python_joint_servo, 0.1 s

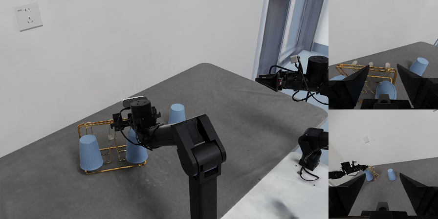R joints 3 18 37 -22 -21 18, 218 -232 315, 92 39 -10, 34 -88 -34, 90. L joints -15 96 61 21 8 3, 494 142 212, 88 -38 -28, -40 -92 -1, 75. Camera -265 710 859, 60 -58 -56, -70 -71 -1
right.servo_j([0.053, 0.322, 0.650, -0.383, -0.359, 0.315])
right.gripper.move(0.090)
left.servo_j([-0.259, 1.681, 1.059, 0.367, 0.136, 0.056])
left.gripper.move(0.075)

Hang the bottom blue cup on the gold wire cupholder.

left.servo_j([-0.340, 1.709, 1.106, 0.327, 0.100, 0.047])
